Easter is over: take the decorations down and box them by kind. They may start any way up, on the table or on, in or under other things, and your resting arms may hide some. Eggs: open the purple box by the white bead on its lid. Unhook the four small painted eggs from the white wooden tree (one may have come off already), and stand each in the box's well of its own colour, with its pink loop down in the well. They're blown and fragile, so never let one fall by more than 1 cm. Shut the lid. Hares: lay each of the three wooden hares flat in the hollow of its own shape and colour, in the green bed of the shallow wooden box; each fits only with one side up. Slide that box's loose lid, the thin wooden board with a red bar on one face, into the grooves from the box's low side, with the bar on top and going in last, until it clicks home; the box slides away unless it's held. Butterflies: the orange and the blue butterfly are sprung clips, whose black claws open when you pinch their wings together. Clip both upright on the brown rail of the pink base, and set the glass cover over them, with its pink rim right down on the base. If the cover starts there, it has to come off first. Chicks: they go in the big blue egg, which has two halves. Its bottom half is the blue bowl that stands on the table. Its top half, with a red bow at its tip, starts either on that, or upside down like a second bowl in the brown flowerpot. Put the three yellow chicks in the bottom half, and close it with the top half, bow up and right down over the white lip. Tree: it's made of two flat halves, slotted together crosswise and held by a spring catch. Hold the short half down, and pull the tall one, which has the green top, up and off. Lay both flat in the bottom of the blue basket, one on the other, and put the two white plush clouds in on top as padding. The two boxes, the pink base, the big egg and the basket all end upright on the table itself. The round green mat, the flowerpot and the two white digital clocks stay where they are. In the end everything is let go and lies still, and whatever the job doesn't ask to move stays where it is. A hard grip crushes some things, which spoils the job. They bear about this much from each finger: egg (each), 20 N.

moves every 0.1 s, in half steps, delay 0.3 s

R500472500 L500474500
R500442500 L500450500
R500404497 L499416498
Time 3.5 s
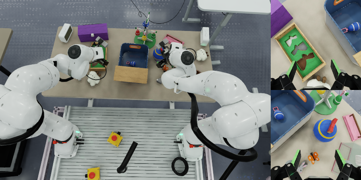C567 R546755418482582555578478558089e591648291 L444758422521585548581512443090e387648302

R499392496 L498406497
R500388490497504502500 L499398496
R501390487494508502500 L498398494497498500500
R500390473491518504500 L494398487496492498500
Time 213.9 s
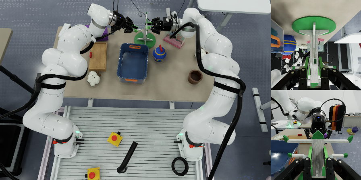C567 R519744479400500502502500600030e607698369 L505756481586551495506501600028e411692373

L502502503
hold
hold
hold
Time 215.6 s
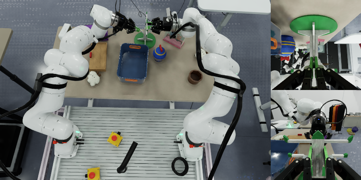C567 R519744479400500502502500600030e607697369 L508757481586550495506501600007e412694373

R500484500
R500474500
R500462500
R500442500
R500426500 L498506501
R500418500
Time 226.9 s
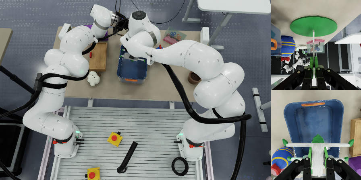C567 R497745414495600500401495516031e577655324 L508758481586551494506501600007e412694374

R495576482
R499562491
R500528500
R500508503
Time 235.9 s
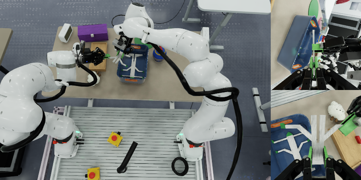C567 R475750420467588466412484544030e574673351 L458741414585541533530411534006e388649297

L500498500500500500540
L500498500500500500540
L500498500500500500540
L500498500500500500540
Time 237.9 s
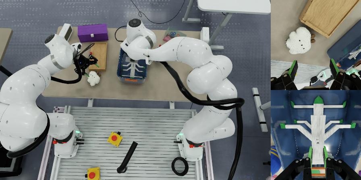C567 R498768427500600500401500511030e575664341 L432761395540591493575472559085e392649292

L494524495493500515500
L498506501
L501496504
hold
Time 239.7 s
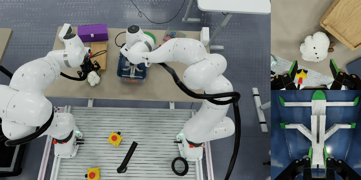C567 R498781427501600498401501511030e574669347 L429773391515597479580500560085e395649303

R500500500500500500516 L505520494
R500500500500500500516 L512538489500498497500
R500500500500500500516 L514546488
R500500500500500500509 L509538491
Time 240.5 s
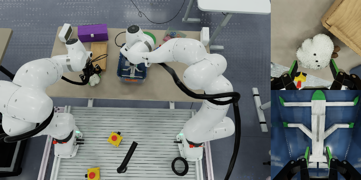C567 R498781427501600498401501511046e574669347 L431781389516596479579500561085e395649307

R500482500
R500494500
hold
hold
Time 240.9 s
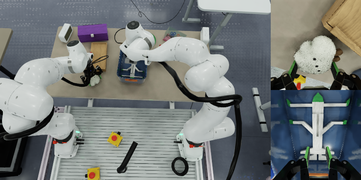C567 R498773427501600499401501511046e574667344 L431784388517596479579500561085e395649309

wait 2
R501474502498500501540 L500500500500500500460
R505446507498500501540 L500500500500500500460
R523418516499500498540 L500500500500500500460
R536410524499500498531 L500500500500500500460
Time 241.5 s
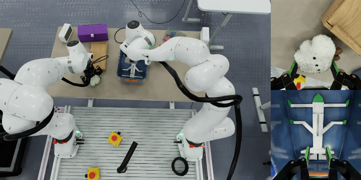C567 R498772427501600498401501511047e575666343 L431783388517596479579499561084e395649308

R557424536500500500522 L500500500500500500460
R572436543498500501512 L500500500500500500460
R589458543500504500500 L500478500
R593466542500510500500 L500458500
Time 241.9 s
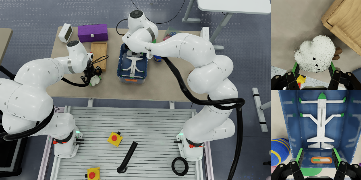C567 R504756432501600498401501511082e577663340 L431783388517596479579499561074e395649308

R599480536500512500500 L524440503500502500490
R601488532500514500500 L544442503501504502490
R603496528500516500500 L570444509500508503490
R602500524502518499500 L579440511500508503490
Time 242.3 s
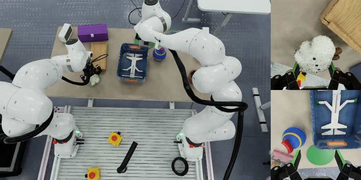C567 R522747441501600498401501517089e582661339 L432778388517596480579499561074e395649305

R603506518502518499500 L588438514498508501490
R604512512500518500500 L588444514498510501490
R605516507501520502500 L589448516498510501490
R607516506503520500500 L591448514500510503490
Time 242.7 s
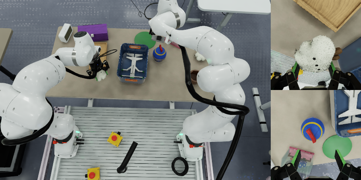C567 R544746448501600498404501529089e588660337 L447765390516597479583499556074e396649303

R605520497502520499500 L592450513500510503490
R605522492500520500500 L594452515500510503490
R604526488503520500500 L596460518498510501490
R602528485503520500500 L600466517498510501490
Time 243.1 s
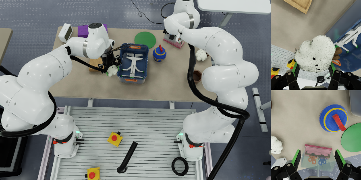C567 R567749449500600498410501543089e592658334 L466754392514597478587499549074e398649310

R599532477502520499500 L598496517500508503490
R599532477500520500500 L594518515501508502490
R597536471502518499500 L557556511
R593538466503516500500 L521574509
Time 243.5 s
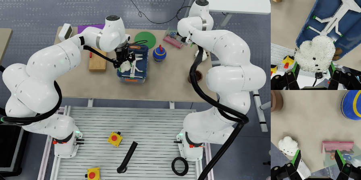C567 R590755447500600499418501557089e596656331 L487747395512596476591499543074e402652322

R582546464503514500500 L496570505
R577550463501514502500 L500556503
R550550474500510500500 L502524503
R528546485502506499500 L501506504
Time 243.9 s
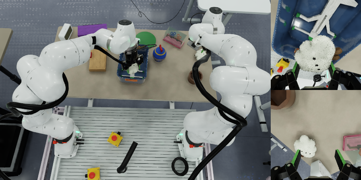C567 R610763441500600499426501567089e600655328 L497759396511596476592500540074e406656334

R508526497 L501494504
R506508498
R503494500
hold
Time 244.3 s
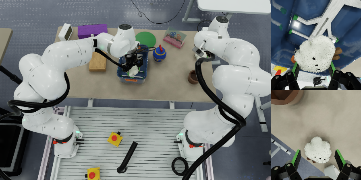C567 R620773436500600499431500572089e602656328 L497764396511596476592499540074e406657336

hold
hold
hold
hold
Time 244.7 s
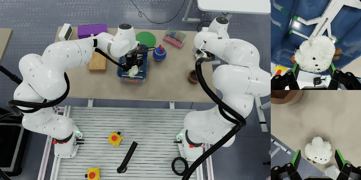C567 R620773436500600500431500572089e602656328 L497764396511597476592500540074e406657336

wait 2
L500518500496502505490
L500536500495504511490
L507552503496504508490
L505552504
L500548503
L501548502
L506530501
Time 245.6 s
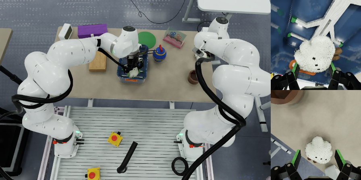C567 R620773436500600499431501572089e602656328 L497771396505596473592505538074e408660341

L502512503
L500496503
hold
hold
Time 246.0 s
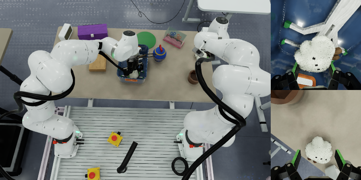C567 R620773436500600499431501572089e602656328 L497779396506596473592505538074e410662344

hold
R502516503 L500500500500500500516
R506532508500498500500 L500498500500500500516
R505542511 L500498500500500500516
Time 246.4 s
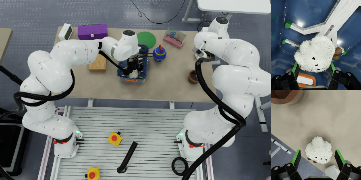C567 R620773436500600499431501572089e602656328 L497778396505596474592505538074e409662344

R504540509500496500500 L500498500500500500509
R502528506 L498480504
R501524504 L499462508
R501522504 L498454511
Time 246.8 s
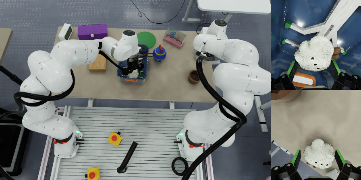C567 R621779436500600499430501571089e604657331 L497778397505596474592505538089e409662344

R500520503 L497460510
R500512503 L496482505
R501504502 L498494501
hold
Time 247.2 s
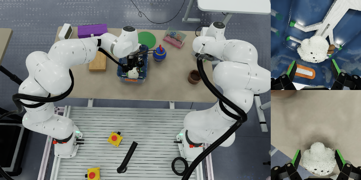C567 R621784436500600499429501571089e605659334 L497771398505596474592505538089e409661342

hold
hold
hold
R500500503501500502460 L498474501
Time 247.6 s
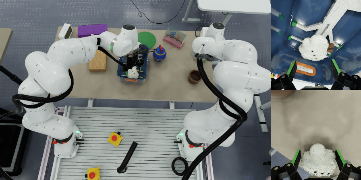C567 R621785436501600499429501571089e605659334 L497770399505596474592505538089e409660341

R498500501501500502460 L497448502
R498502501500500500460 L486416498
R499502498500500500460 L479404491
R500502500500500500460 L466402487500490500500
R500502500500500500460 L460404484501482502500
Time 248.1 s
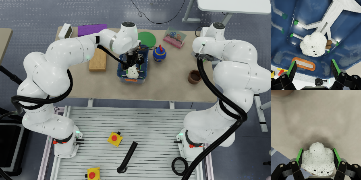C567 R621784437500600500429501571077e605659334 L496763399506596474592505538089e407659339

R500478500 L441418475501476502500
R500456500 L431428465501472502500
R485426493 L415472459500468500500
R470418485 L408506457500466500500
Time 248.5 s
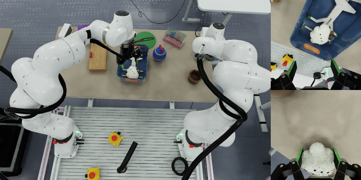C567 R621784437500600500429501571077e605659333 L489742397508597475588505546089e403653326

R448412478 L418554460500464500500
R437410476 L431572468502464499500
R422414476 L446588472502468499500
R418420477498498501490 L451592478500468497500
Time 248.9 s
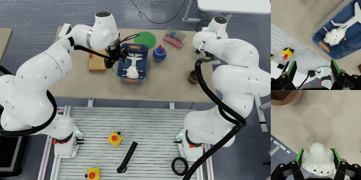C567 R617770435501600500429501571077e601655327 L472738389512597478575506566089e397649306

R412434479 L460590482500472497500
R406438481 L467588484500476500500
R396450485 L478570489500482500500
R394456484500498500490 L487556492500488500500
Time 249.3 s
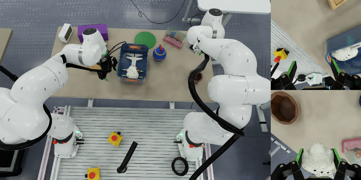C567 R601753431500600499428501570077e593651316 L461756384518596481556505582089e395649296

R392468488 L496526498
R393476490 L500508500
R389486492 L503496500
R387494496500498500490
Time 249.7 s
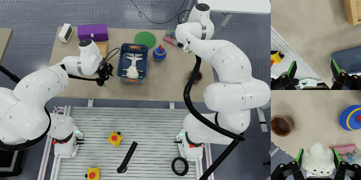C567 R579744428500600499428501569077e588650311 L456769381521596483546506589089e395649296

R387504499
R391510501
R392516503500498500490
R391520505
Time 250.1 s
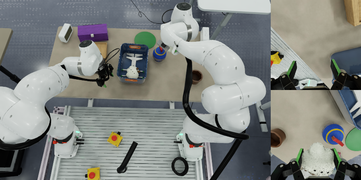C567 R554742426500600500427500568077e585650312 L456770382521596483546505589089e395649297

R393528507
R394534509
R396540512502498499490
R398542511
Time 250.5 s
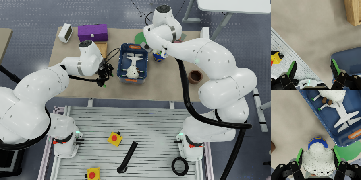C567 R531746426500600499426500567077e583653321 L456769381521596483546505589089e395649296

R403546512
R409548513
R433544513
R454538511
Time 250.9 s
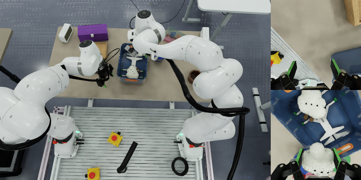C567 R509755427500600500425500566077e579659334 L456769381521596483546505589089e395649296

R481516508
R495500506
R502492503
R503496500
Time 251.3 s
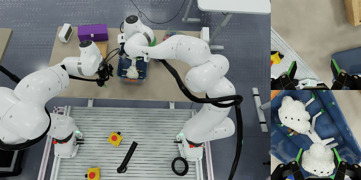C567 R496765428500600499425500567077e574666343 L456769381521596483546505589089e395649296

hold
hold
hold
hold
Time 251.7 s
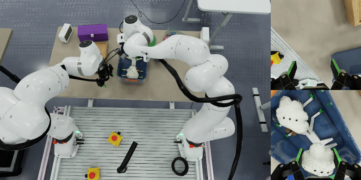C567 R495764429500600500425500567077e574667344 L456769381521596483546505589089e395649296

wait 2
R499510498495500503490
R495522496491500509490
R493532497490502510490
R493534500492502510490
R493536497496500505490
R496540498
R497542500
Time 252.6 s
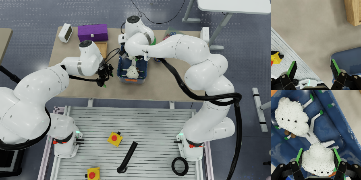C567 R495769428496600495426500567077e575668346 L456769381521596483546505589089e395649296

R497542502
R498522504
R497506502
R498496501
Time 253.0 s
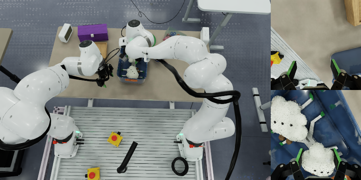C567 R495777428495600494426500567077e575670349 L456769381521596483546505589089e395649296

hold
hold
hold
hold
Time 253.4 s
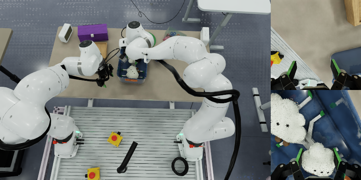C567 R495779428495600494426500567077e574671349 L456769381521596483546505589089e395649296

R498500501498500501514
R498500501498500501513
R498500501498500501513
R500500500500500500507
R500478500
R502454503
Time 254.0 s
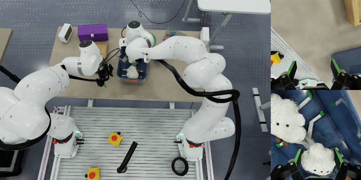C567 R495779428494600494426500567086e575671349 L456769381521596483546505589089e395649296

R504434502
R506432501
R503424500
R503408500
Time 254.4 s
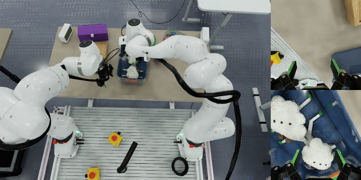C567 R495773429494600494426500567089e575670348 L456769381521596483546505589089e395649296

R502396499
R500396497
R499404498
R499408498
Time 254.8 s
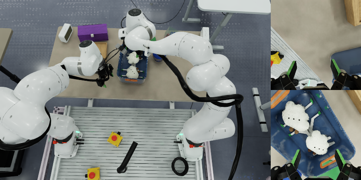C567 R495755429494600494426500567089e576666344 L456769381521596483546505589089e395649296

R500428500
R500444500
R500476500
R500494500
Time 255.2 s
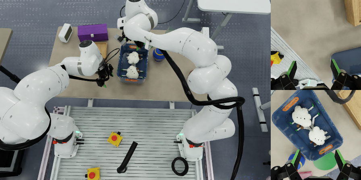C567 R495735429494600494426500567089e575664341 L456769381521596483546505589089e395649296

R500504500
hold
hold
hold
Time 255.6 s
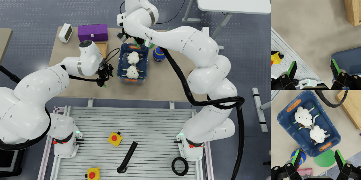C567 R495730429494600493426500567089e575664341 L456769381521596483546505589089e395649296

hold
hold
hold
hold
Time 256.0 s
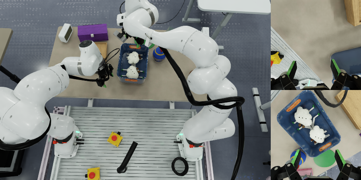C567 R495730429494600494426500567089e575664341 L456769381521596483546505589089e395649296

hold
hold
hold
hold
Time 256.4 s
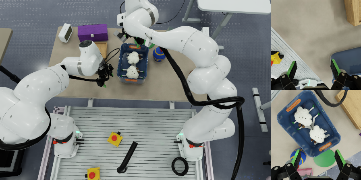C567 R495730429494600494426500567089e575664341 L456769381521596483546505589089e395649296

hold
hold
hold
hold
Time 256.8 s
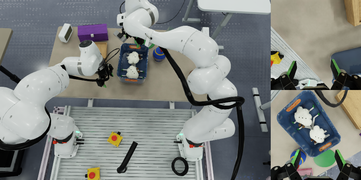C567 R495730429494600494426500567089e575664341 L456769381521596483546505589089e395649296

done
